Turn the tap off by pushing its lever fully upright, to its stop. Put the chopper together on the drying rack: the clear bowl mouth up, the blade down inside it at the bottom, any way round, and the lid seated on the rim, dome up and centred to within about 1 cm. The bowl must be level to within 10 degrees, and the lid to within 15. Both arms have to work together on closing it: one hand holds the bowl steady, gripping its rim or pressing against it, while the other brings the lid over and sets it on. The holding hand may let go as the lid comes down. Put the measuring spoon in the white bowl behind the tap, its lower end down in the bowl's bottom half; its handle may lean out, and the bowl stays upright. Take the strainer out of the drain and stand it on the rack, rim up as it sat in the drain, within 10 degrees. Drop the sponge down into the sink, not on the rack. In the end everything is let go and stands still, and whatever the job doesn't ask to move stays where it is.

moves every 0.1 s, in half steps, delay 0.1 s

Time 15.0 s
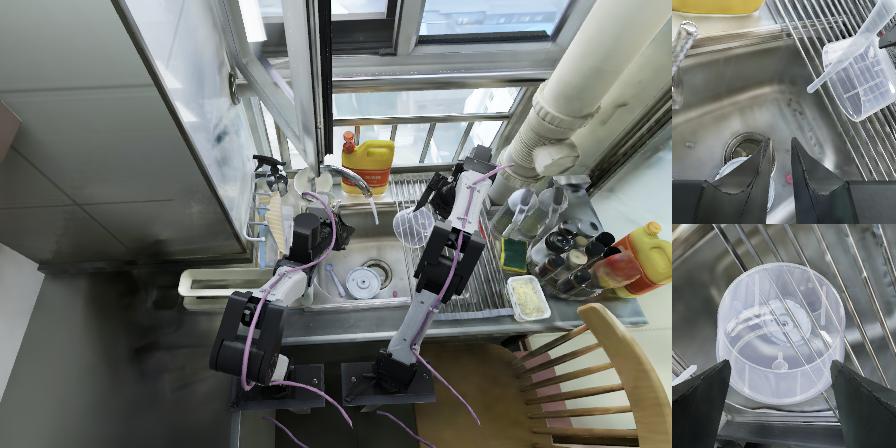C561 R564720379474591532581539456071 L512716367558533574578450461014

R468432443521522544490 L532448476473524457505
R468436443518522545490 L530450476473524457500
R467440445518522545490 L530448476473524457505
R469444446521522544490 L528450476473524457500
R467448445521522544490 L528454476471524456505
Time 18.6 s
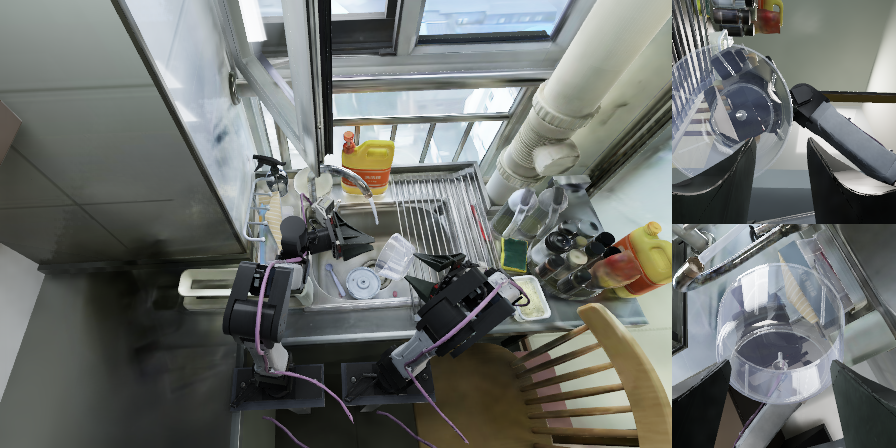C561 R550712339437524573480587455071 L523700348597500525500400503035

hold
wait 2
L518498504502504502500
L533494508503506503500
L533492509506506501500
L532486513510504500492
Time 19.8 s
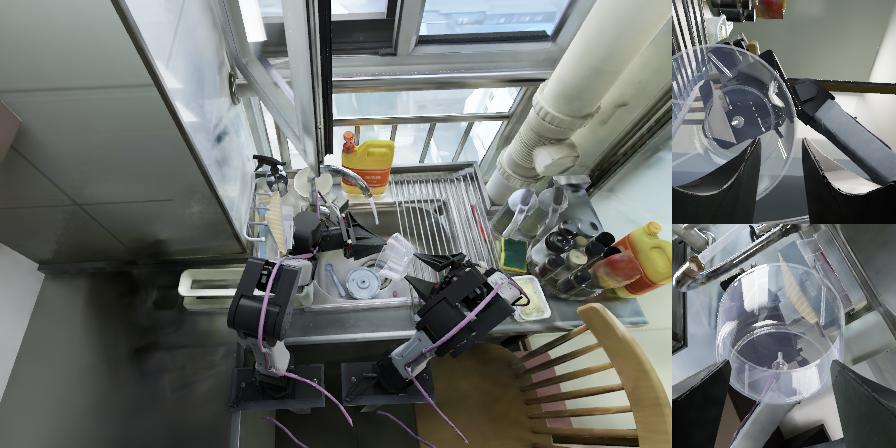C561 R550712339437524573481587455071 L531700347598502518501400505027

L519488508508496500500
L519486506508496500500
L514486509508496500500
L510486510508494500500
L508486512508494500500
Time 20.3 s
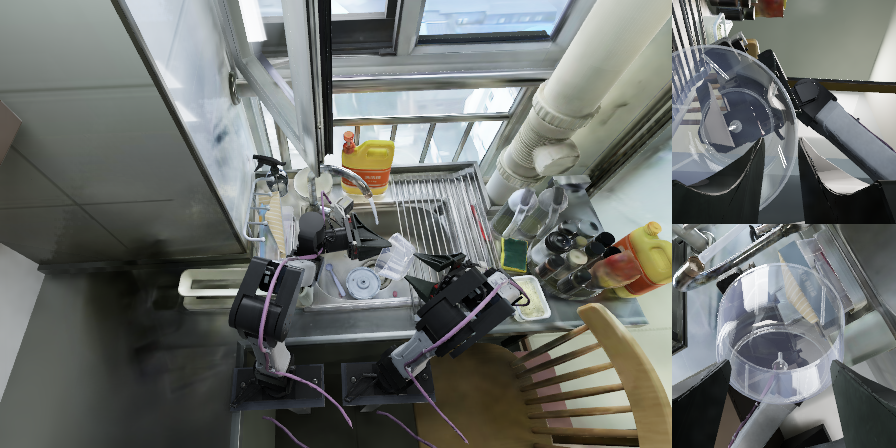C561 R550712339437524573481587455071 L534700346598502518501400505023

L506486512508496500500
L506486510508496500500
L504486509508496500500
L504486509506496499500
L503488507506498499500
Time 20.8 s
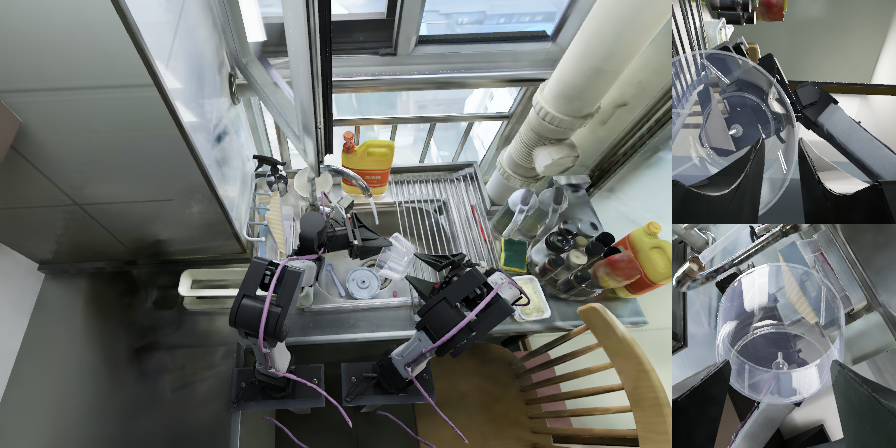C561 R550712339437524574481587455071 L534700347598502519502400504023

L501490504
L500492500
L500494498
L500494498
L500494498
L500494498
L500496498
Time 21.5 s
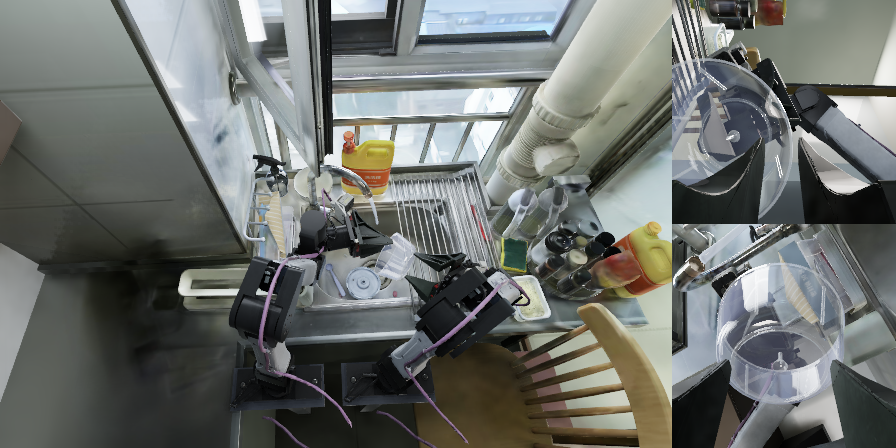C561 R550712339437524574481587455071 L534699348598502520502400502023

L500496500
hold
L500498500500500500477
L498500500500500500477
L498502500500500500492
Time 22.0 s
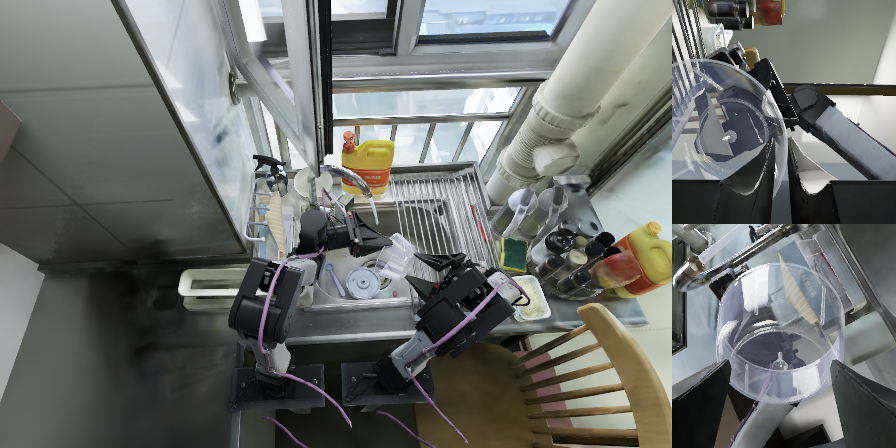C561 R550712339437524573481587455071 L534698348598501520501400501007

L498502500498500500494
L500502500498500500494
L498502500498500500494
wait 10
L500504500
L500504498
R500500500498500498514 L500504500
L500504500
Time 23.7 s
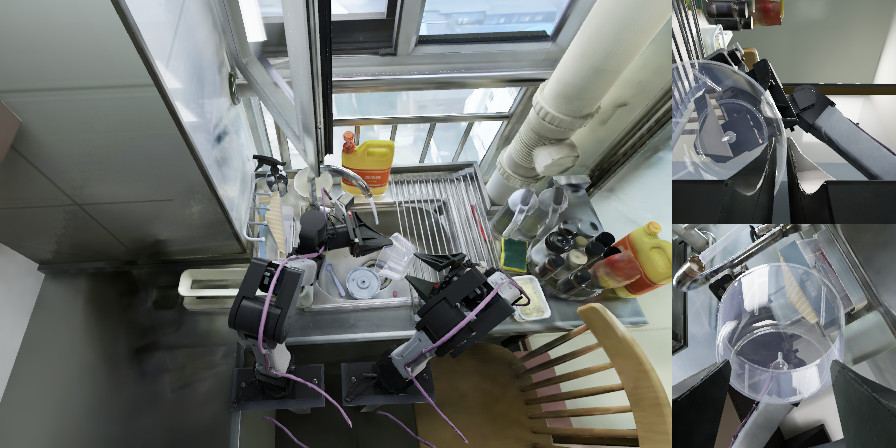C561 R550712339437524573481587455072 L534698348598501520501400500007

R498500500498500500496 L500504500
R498502498498500500489 L500506500
R498504498498500500495 L500506500
L500506498
L500506498
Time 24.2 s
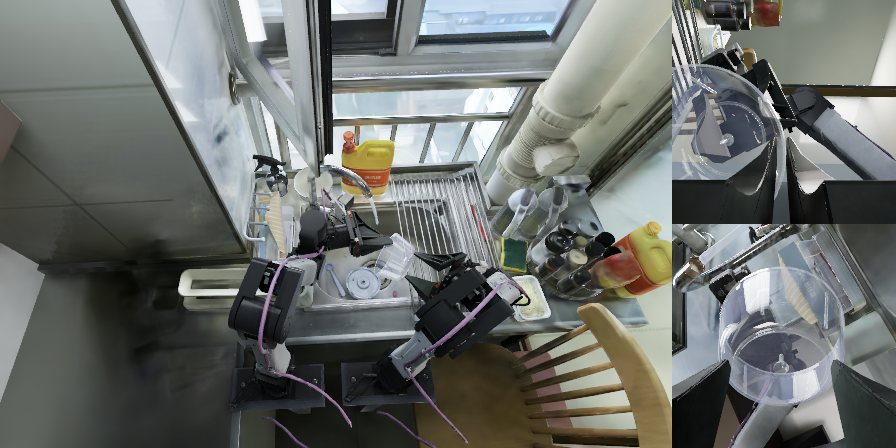C561 R550711339437525574481587455071 L534698348598501520501400502006

L500506498
R498502498500500502510 L500506500
R498502498500500502510 L500506500
R498502498500500500506 L500504500
hold
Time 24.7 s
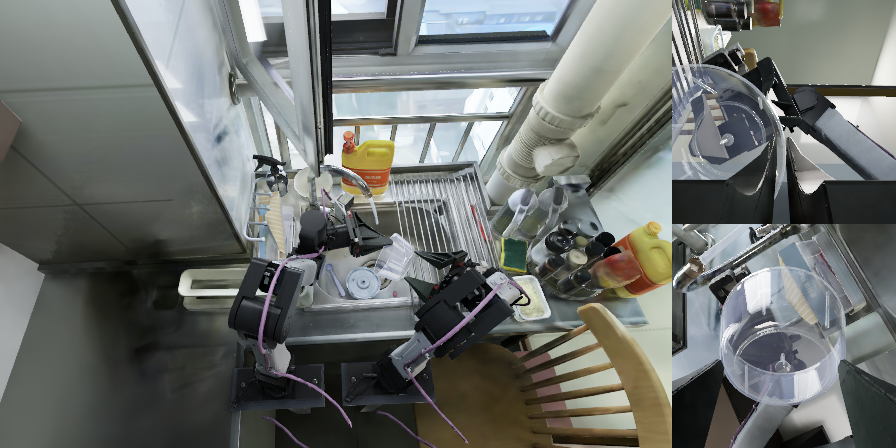C561 R550711339437525574481587455081 L534698348598501520501400501006

hold
hold
R517500487500498498500
R536498477499498494500
R558506489507492471495 L501504496502500502494
R564514500509486451495 L501506494503500505494
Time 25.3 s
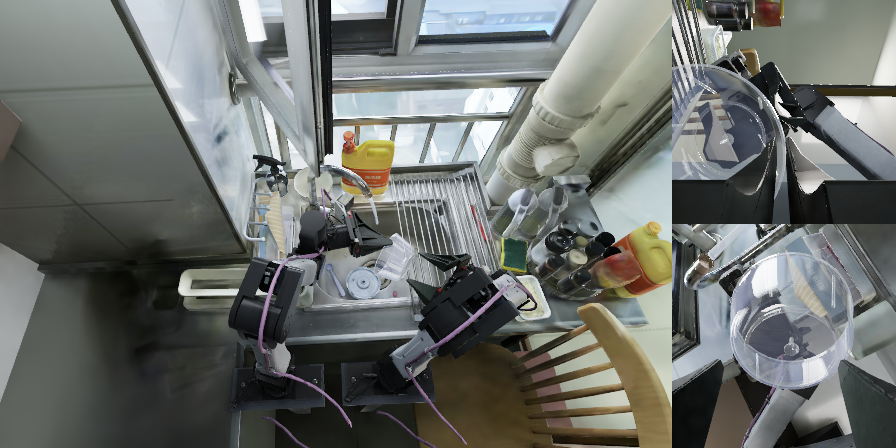C561 R552709337438525574478585453081 L534698348598501520501400501006

R560512505507482444493 L504520480513500515494
R560512505502482445495 L508528467527500525494
R562512506500484445493 L514522456543500528494
R564512506498484444495 L518510459557502529494
R564510506498484444493 L526504475558502532494
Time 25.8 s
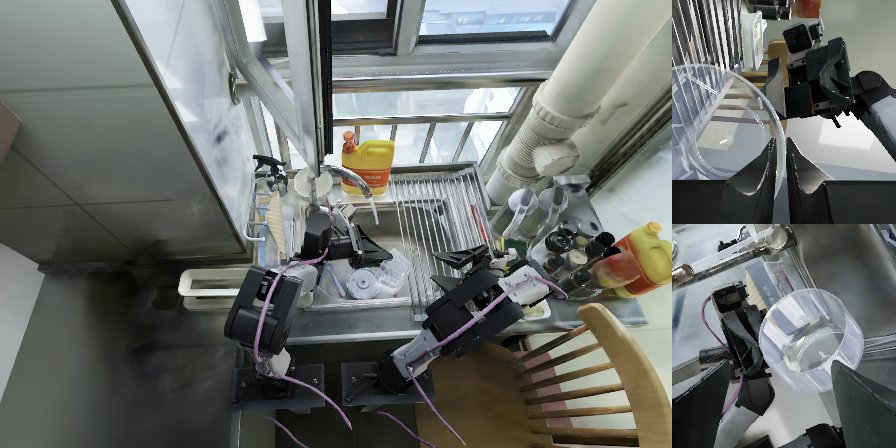C561 R564709338442541571512590457070 L535708342597516519516401501006

R566508507498484444495 L531504489558502534494
R566506507499484442493 L542492505558502534494
R566506507499484442495 L552472526562504533494
R568506507499484442493 L562452543565504529494
R572506508501484443495 L567444550563504529494
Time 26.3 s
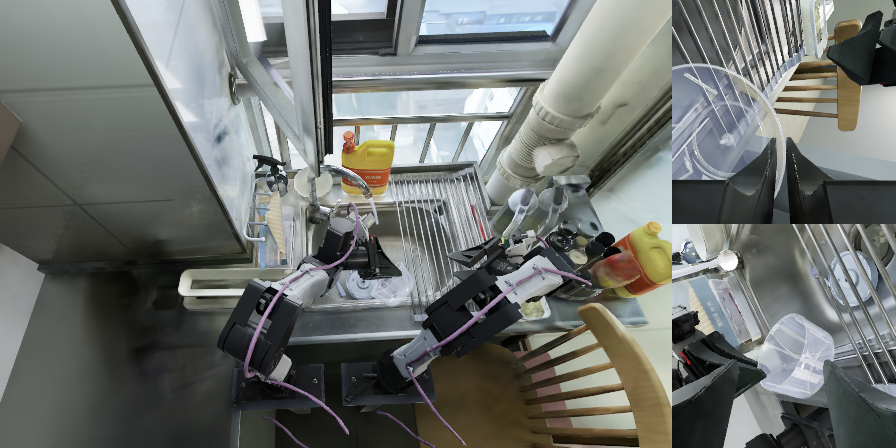C561 R576709340454558567544580460059 L543715336591538517541411480006

R575508511501484441493 L569450550559504530494
R577510511499484440495 L570460551555504531494
R580514510499484442493 L568472552550502532494
R582516510499484442500 L566476552548502533494
R586522511499484442494 L563476555548502533494
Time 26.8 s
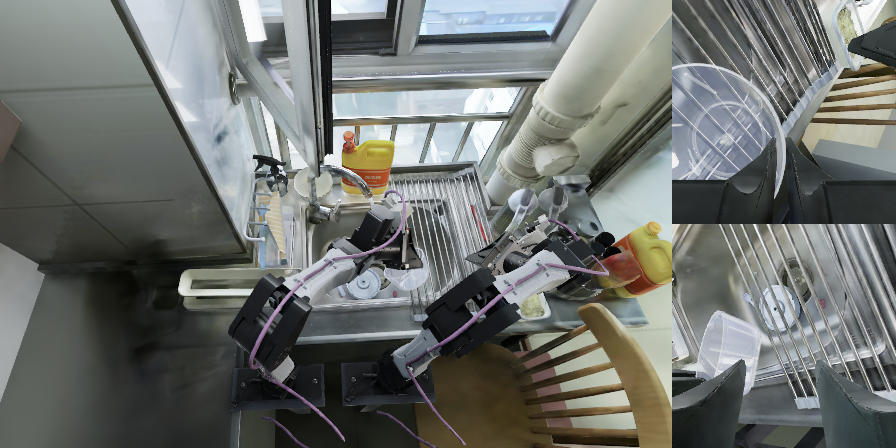C561 R590711341472570566573560466048 L556712340582553522557431455006

R590528510496484444500 L562476559548504531494
R592532509496484446493 L558482562548504531494
R596536510495484448495 L554486561546504531494
R572532506494488464500 L538482550538502523494
R571536504494490464500 L538484552536502521494
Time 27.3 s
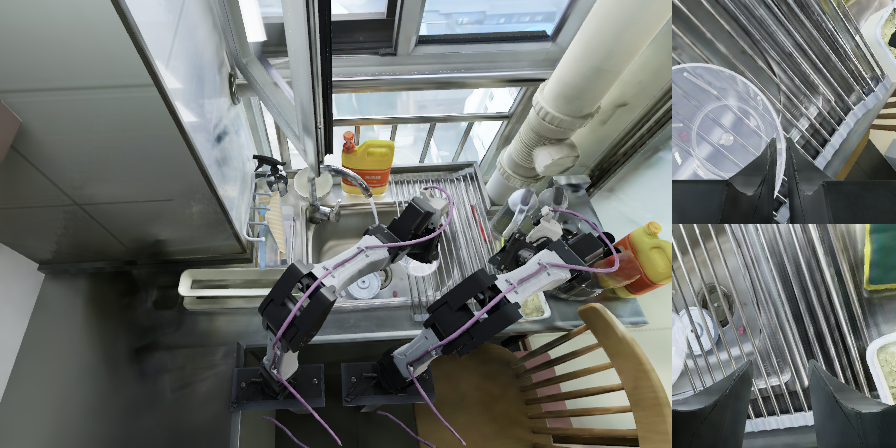C561 R605715344492575565592531475039 L567715347570565530566458438006

R583536506497490458500 L541488556537502525494
R565534502497492469500 L536484549531502517494
R554552496491492475492 L536492549534504522494
R556564496491492475492 L539494556535504526494
R553570500491494477495 L547498562538504529494
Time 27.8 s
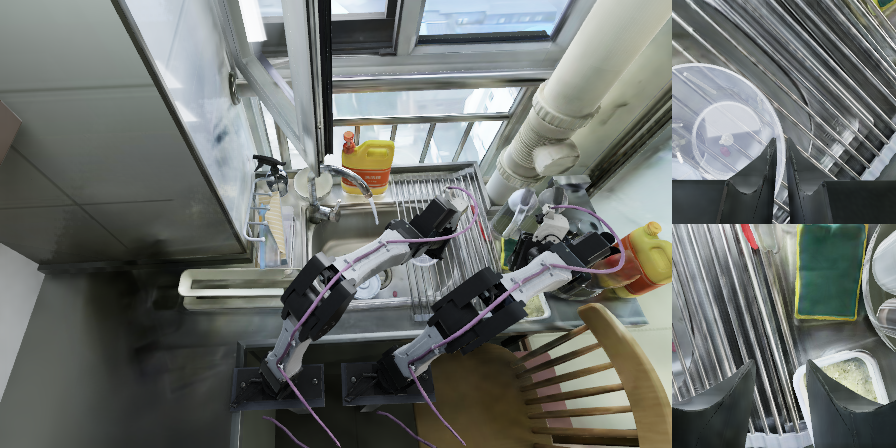C561 R619718346508573568598507482033 L573719354559571538569479431006

R540570497491496486500 L542502557539504527494
R526560496492498492500 L531494546532502520495
R517558496493500496500 L520490539527502514494
R513558499492500498500 L517488535523500509494
R509558498491500502500 L518488531519500506494
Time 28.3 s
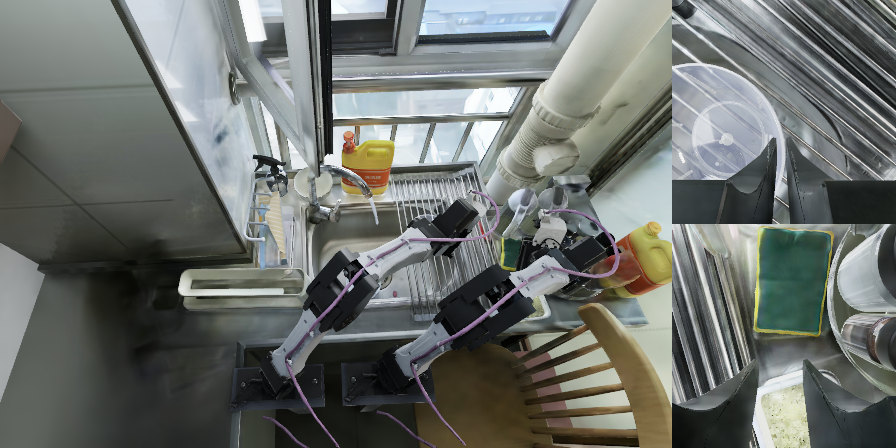C561 R626725347514572568599495485031 L578725361549574546567501426006

R505550497493502505500 L519486523516500504494
R504546499493502503500 L519484517512500501494
R504544499493502503500 L517486514511498498494
R502548500493502505500 L516490512509498496494
R500550500493502505500 L514494511509498496494
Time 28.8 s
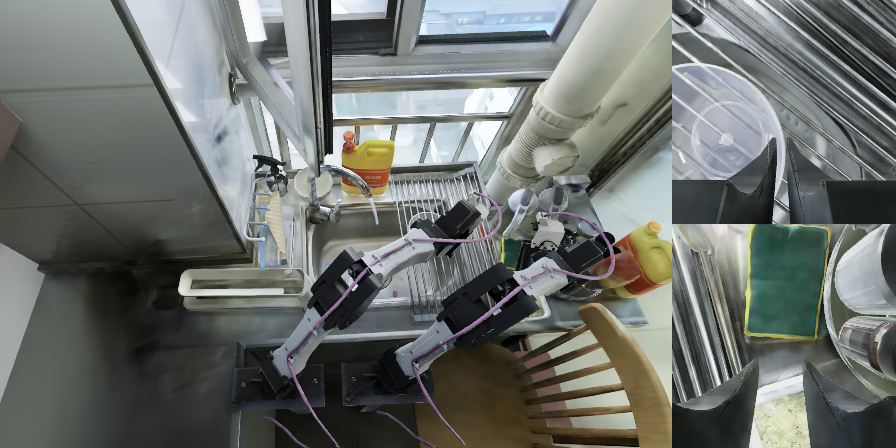C561 R627729347515572567599494485031 L579727363547574549567507426006

R500550500495502505500 L511500507507498497494
R500546498495502505500 L507504504
R498540498495502505500 L504508501
R498534500495502505500 L504506501
R498530500495502505500 L504502501
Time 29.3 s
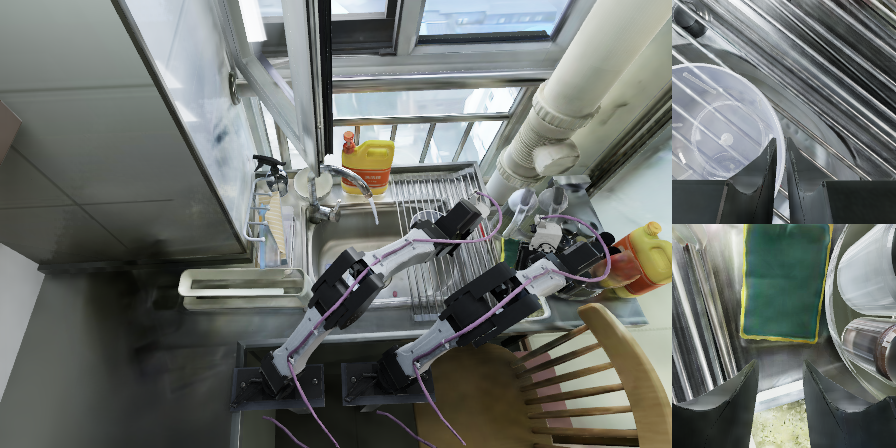C561 R627732348515573567599494485031 L580727364548572550567507426006

R498530498495502505500 L504502501
R498530498495502505500 L504502501
R500524498495502503500
R498516498
R498512498
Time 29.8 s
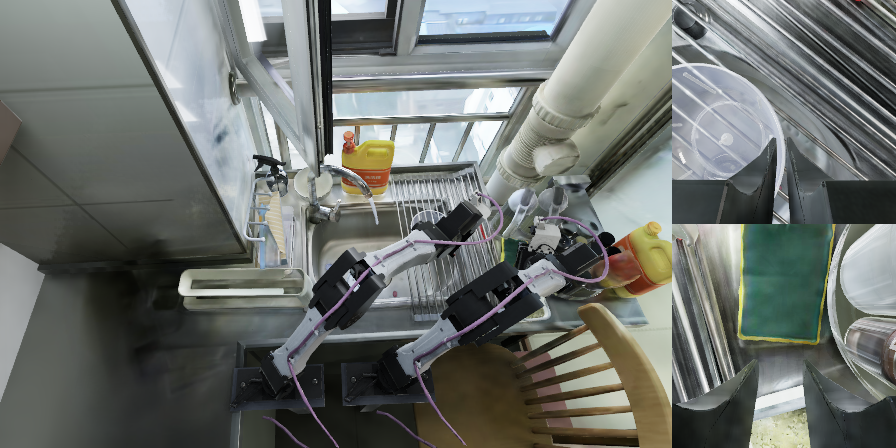C561 R628734348514573566599495484031 L581727364548571551567508426006

R497510497
R497508497
R496506499
R498504500
hold
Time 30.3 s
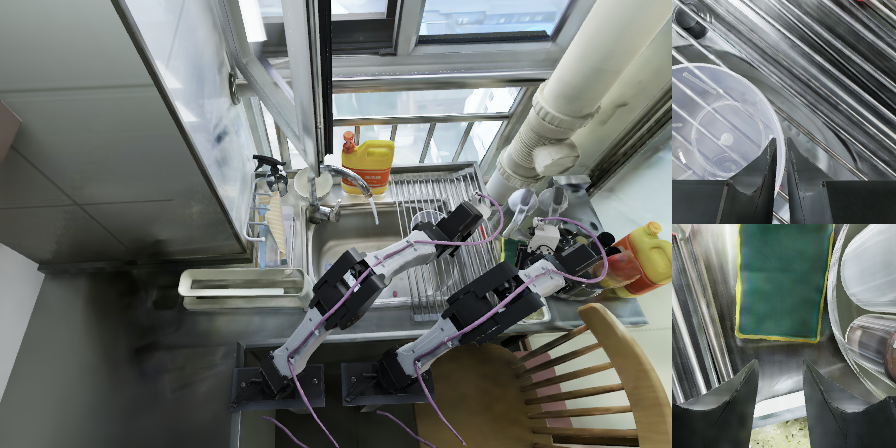C561 R628735347514574565599495484031 L581728364548571552567508427006

hold
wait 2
R499500506500504500500 L500500500500502500514
R498502510500508500500 L500500500500502500505
R499502512498510498506 L500500500500502500512
R501500513498512498506 L498500500498500502506
